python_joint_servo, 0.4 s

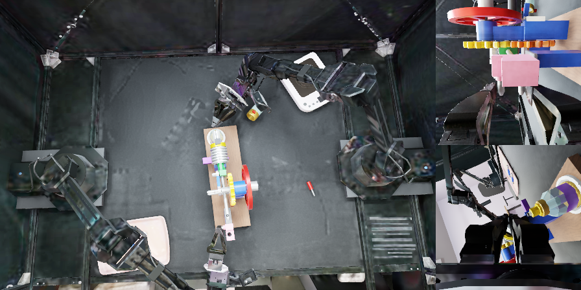R joints -40 40 -4 -103 -88 -13, 133 21 118, -81 54 -21, -4 -42 -91, 0. L joints -43 62 -38 75 120 -29, -180 20 120, 99 -17 0, -1 -3 -100, 31. Camera -158 24 1053, 23 -1 -97, -4 -100 0
right.servo_j([-0.697, 0.704, -0.073, -1.801, -1.535, -0.223])
right.gripper.move(0.000)
left.servo_j([-0.749, 1.077, -0.659, 1.303, 2.086, -0.498])
left.gripper.move(0.031)

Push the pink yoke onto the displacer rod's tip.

right.servo_j([-0.680, 0.683, -0.027, -1.790, -1.516, -0.242])
left.servo_j([-0.738, 1.074, -0.641, 1.299, 2.077, -0.517])
left.gripper.move(0.000)
